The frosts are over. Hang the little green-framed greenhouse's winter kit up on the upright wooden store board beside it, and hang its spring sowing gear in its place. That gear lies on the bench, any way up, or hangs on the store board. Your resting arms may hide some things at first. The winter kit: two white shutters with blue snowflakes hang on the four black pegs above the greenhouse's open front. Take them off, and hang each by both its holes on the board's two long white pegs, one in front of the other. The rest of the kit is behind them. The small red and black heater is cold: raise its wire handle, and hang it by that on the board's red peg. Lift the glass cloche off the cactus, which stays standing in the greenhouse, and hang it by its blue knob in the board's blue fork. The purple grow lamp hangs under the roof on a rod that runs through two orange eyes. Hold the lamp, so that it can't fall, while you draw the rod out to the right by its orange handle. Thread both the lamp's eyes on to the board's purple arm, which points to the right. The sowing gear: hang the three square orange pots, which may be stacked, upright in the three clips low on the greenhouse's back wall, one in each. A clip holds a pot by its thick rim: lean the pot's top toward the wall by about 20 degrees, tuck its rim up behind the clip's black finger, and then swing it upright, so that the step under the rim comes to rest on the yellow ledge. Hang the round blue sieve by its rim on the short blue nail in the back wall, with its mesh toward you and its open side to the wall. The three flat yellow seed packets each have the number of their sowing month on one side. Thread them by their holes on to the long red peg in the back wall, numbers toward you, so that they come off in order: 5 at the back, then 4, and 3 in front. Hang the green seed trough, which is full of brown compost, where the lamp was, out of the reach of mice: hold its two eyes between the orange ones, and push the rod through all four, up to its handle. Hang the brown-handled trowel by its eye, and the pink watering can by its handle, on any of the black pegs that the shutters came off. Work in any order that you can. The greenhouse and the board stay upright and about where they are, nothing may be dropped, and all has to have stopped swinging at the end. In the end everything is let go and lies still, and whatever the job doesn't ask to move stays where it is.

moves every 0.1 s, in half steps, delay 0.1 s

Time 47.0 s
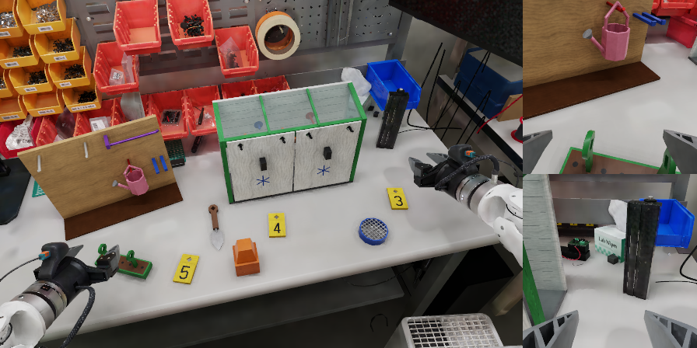C547 R592657407474532591596500527045e624619263 L408667359509548587600492494076e391625217

L516448584484476500500
L511458578487480500500
L510468574487480500500
L504474548494488499500
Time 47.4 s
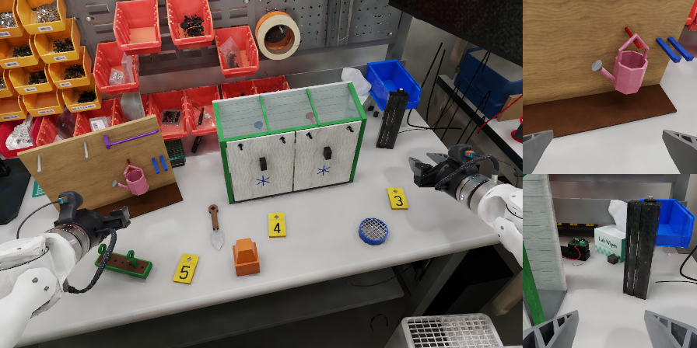C547 R592657407474532591596500527045e624619263 L410659375494558581599491513075e382617242

L509484547493488501486
L506490559488482501486
L519482572490482503492
L510486551494486502500
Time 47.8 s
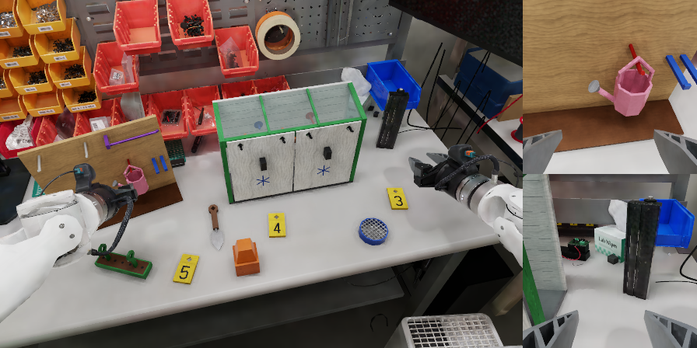C547 R592657407474532591596500527045e624619263 L412657386485564575597493525062e383609261

L513496539496490501500
L512504534494490502500
L516504533494490502500
L512502529496492501500
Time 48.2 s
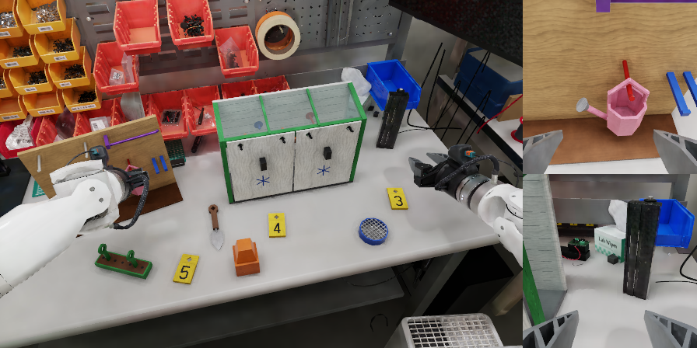C547 R592657407474532591596500527045e624619263 L415656394478567571594496533062e387604275

L507502522497494500500
L505502519497494500500
L507502515498494501500
L507500515498496501500
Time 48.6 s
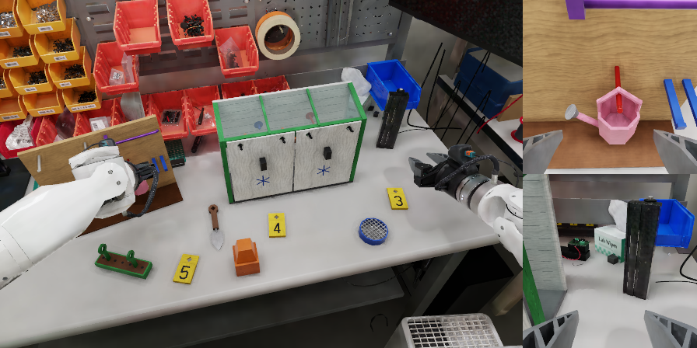C547 R592657407474532591596500527045e624619263 L416657398475569568593497537062e391602283

L506502513497496500500
L504500515497496500500
L505500509
L501498504
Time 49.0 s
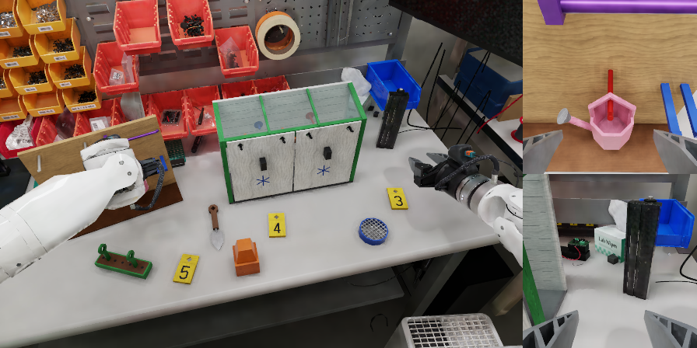C547 R592657407474532591596500527045e624619263 L417658400473570566592499539062e394601287

hold
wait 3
L496512514500498500500
L491524525
L490528526498498501500
